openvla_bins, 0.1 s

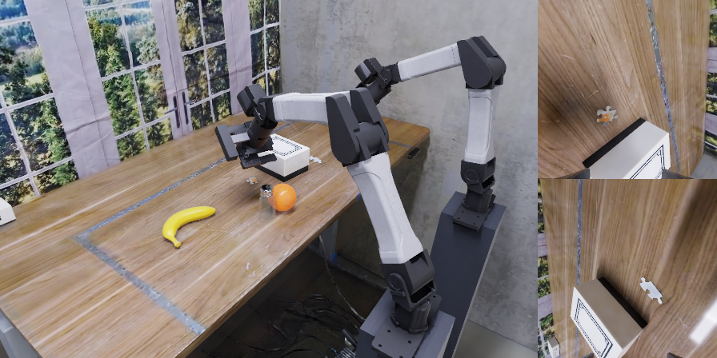R 217 -166 1306, -63 53 57, 70 71 11, 74. L -28 -79 1158, -32 39 87, -38 -89 26, 74. Camera 641, 0 -87 -50

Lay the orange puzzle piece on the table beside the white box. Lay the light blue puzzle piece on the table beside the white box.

done
